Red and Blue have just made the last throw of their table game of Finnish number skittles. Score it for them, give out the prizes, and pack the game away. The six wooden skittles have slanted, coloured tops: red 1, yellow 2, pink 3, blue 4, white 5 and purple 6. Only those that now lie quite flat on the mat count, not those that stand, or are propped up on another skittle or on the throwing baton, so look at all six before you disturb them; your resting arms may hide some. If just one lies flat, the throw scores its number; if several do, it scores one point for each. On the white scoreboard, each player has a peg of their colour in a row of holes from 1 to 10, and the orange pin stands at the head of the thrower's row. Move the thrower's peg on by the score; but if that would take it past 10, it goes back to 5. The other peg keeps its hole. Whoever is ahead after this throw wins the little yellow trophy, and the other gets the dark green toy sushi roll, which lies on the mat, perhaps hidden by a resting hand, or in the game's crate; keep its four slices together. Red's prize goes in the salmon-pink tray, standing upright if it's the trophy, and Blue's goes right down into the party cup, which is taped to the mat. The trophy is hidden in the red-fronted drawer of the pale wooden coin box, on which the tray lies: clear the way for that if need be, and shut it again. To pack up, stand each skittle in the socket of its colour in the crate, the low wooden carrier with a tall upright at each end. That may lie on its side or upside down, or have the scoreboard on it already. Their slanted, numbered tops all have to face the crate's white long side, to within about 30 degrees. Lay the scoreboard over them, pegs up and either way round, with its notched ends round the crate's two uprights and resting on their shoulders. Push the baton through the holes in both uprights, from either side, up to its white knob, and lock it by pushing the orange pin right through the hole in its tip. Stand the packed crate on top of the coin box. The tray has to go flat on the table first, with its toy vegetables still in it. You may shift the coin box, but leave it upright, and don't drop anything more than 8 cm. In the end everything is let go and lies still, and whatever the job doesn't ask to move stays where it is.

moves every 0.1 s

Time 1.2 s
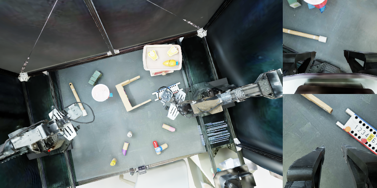C584 R533718261459590510549513586023 L414697236509599510436498577061

R527534542490510477500 L483465507497503502500
R524534536490510477500 L488472506498503501500
R517529523492507481500 L495482504
R510524513493506485500 L500490502
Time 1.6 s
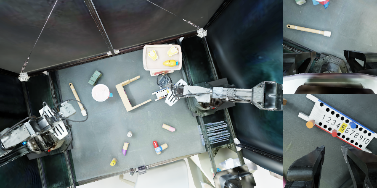C584 R542729274485599504561506579023 L409690237506600507438498578061

R502512504496502492500 L504494501
R497504501498501498500 L505494501
R494498499 L504495501
R494498498 L504495501
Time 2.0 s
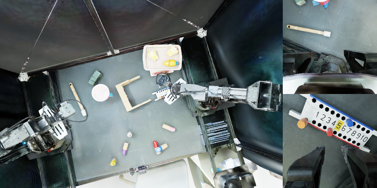C584 R543732274490599502562504578023 L409689237506600507438499579061

R494497499 L503496501
R494497499 L502498500
R495498499
R496498499
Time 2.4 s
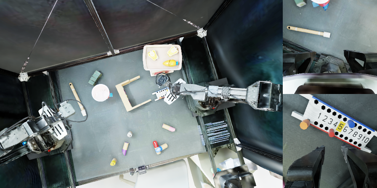C584 R542731274489599502562505578023 L410688237507599507438499579061

R498499500
hold
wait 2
R497508501500499496500
R495516502500498493500
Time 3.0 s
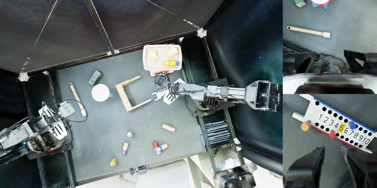C584 R541732274491600502562504578023 L410688237508599507438499579061

R496521502500499493500
R498520502500499494500
R500517501500499496500
R501510500
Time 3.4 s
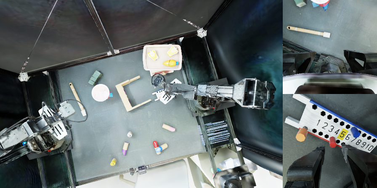C584 R540739275498600501562501579023 L410688237508599507438499579061

R501509500500500498500
R502509500
R502510500500500497500
R502509500
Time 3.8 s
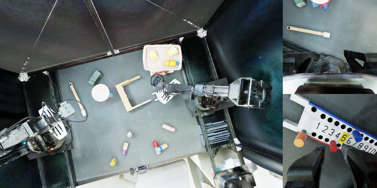C584 R540742275500600501562499579023 L410688237508599507438499579061

R503509500
R502508500500500498500
R503507499
R503504499
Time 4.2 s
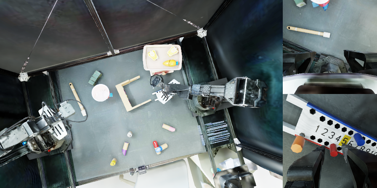C584 R540744275502600500562499579023 L410688237508599507438499579061

R502501500
R502501500
R502500500
R502500499
R502500499
R503501499
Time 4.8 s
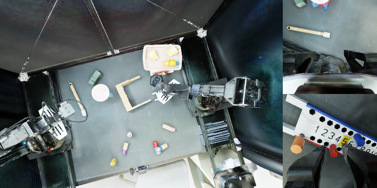C584 R540744275502600501562498579023 L410688237508599507438499579061

R502501499
R502501500
hold
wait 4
R501500500500500500477
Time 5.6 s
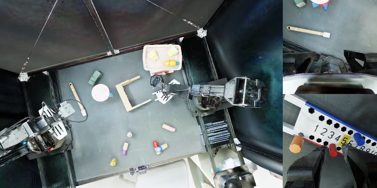C584 R541745275502600501562498579017 L410688237508599507438499579061

R500499500500500500477
R500499500500500500489
R500499500500500500492
R500500500500500500492
R500500500500500500492
R500496500
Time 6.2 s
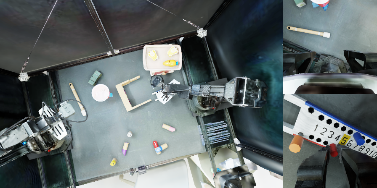C584 R541744275502600501562498579009 L410688237508599507438499579061

R499492500
R498489500
R497487500
R495490500
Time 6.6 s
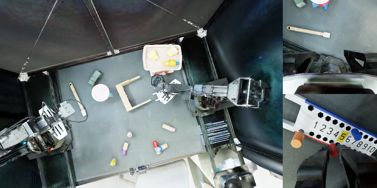C584 R542742275504600500562497579008 L410688237508599507438499579061

R494494501
R494497501
R494497501
R494497501
R494497501
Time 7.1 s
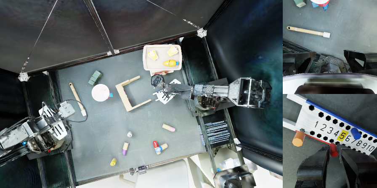C584 R542741275503600501562498579008 L410688237508599507438499579061

R496498500
R498499500
hold
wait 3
R506492502
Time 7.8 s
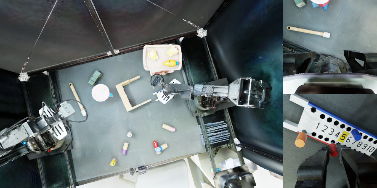C584 R541740275502600501562498579008 L410688237508599507438499579061

R512483504
R522490509500501501492
R530502512500501501492
R526513510
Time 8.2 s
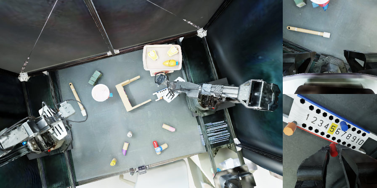C584 R546737277500600501561499579008 L410688237508599507438499579061

R518517505
R511513501
R508509500
R507506500
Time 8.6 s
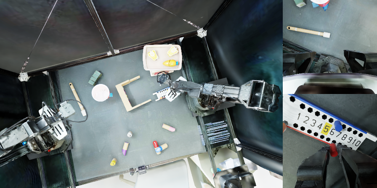C584 R548739278499600501562500579008 L410688237508599507438499579061

R507506500
R507505500
R507505500
R505504500
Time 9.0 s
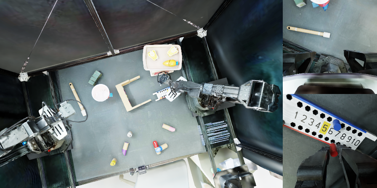C584 R549740278500600501562499579008 L410688237508599507438499579061

R503502500
R502501500
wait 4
R499500500501500499492
R498501500502500497492
R498502499502500494492
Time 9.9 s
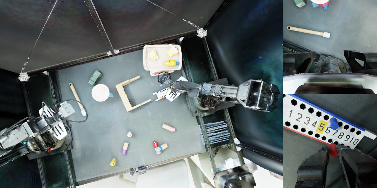C584 R551742278504600502562496578008 L410688237508599507438499579061

R495501499503499494492
R494499500503499497492
R495498500
R495497500
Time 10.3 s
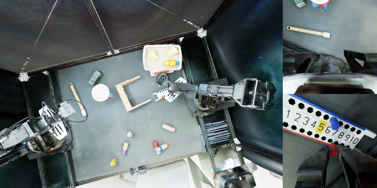C584 R551742278509600504562492578008 L410688237508599507438499579061

R494497500
R494497500
R496498500
R497499500
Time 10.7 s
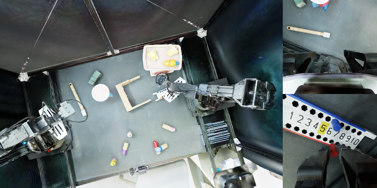C584 R550742278508600504561492578008 L410688237508599507438499579061

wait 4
R501500500
hold
R501502500
R502503500500500499492
R502504500
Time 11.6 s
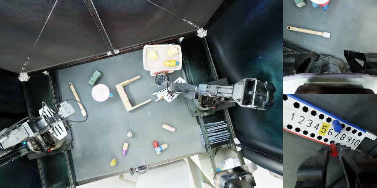C584 R549742278508600504561492578008 L410688237508599507438499579061

R502505500
R502505500499500498492
R502505500
R502506500
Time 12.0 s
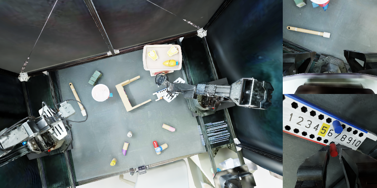C584 R550743278510599504562491578008 L410688237508599507438499579061

R500507500500500499492
R501506500
R501503501
R501502500
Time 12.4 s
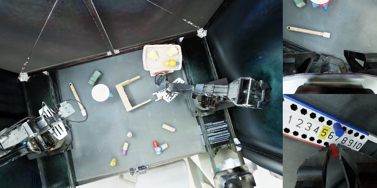C584 R549745278510599504561491578008 L410688237508599507438499579061

R502501500
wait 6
R500500500
hold
hold
hold
R500500500500500500514
R500500500500500500509
R500500500500500500506
hold
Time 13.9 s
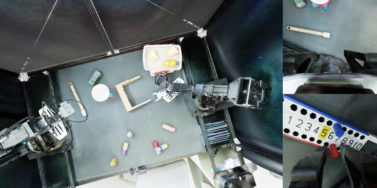C584 R549745278510599504561491578017 L410688237508599507438499579061

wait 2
R500490500500500502500
R500479500501500504500
R500470500501500506500
R499468500501499508500
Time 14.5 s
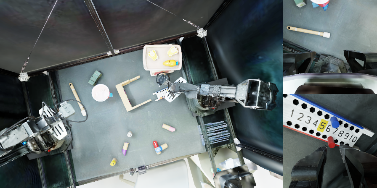C584 R550738278506600505562492578017 L410688237508599507438499579061

R493467497498494508500
R487467495495489508500
R469470496492481510500
R452473498490476512500
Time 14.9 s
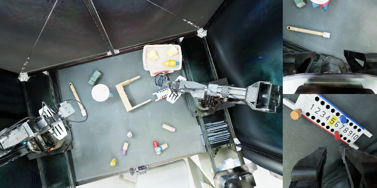C584 R545729276497600499546503589017 L410688237508599507438499579061

R439478503490474515500
R433482507491474516500
R430485513494476517500
R429487516495478518500
